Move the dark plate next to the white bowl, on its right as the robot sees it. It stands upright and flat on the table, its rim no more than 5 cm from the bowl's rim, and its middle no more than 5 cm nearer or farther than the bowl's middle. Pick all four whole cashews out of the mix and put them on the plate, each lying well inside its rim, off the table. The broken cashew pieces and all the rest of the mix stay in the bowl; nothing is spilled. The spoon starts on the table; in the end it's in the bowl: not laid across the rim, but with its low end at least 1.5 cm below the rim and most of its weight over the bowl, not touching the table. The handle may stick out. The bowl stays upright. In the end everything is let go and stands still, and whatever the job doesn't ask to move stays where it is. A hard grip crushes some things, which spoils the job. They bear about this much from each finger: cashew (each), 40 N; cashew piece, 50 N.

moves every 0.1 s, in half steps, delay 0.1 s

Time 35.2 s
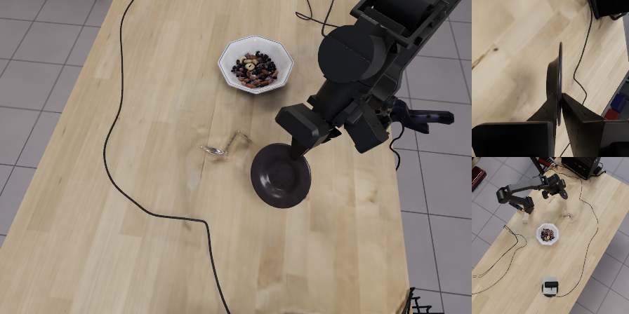C563 R523613307459582460441443443003

R461492630503558499500
R462500633501560498500
R463502635499562497500
R468500634499562497500
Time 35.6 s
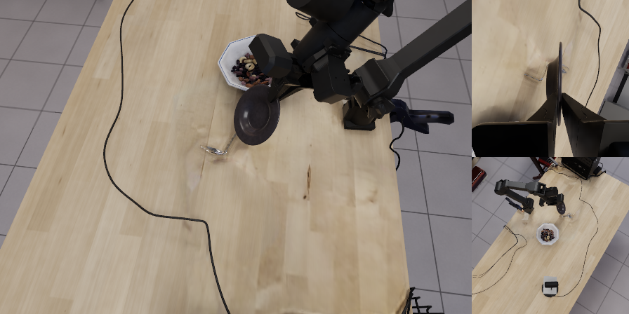C563 R514610336448584484420445474003

R473500634501560498500
R478498636501556498500
R482498638499554497500
R491500638499552497500
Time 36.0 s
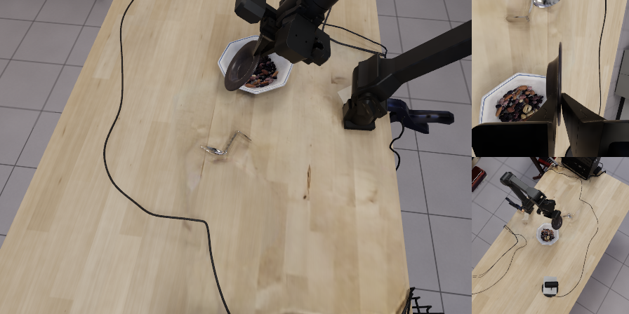C563 R509610363447585506416447509003

R496500636499548497500
R505500636499544497500
R509498638499542497500
R512500635498538499500
